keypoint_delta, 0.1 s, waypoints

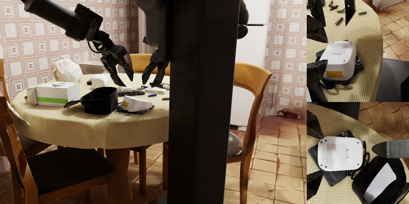R -25 331 1392, -40 87 -29, -60 -2 80, 65. L -114 295 1315, 43 83 35, -67 55 -49, 36. Camera 435, 0 28 96, 100 0 0

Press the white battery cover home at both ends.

R502500501502499494498501503 L499498501495501499502496503
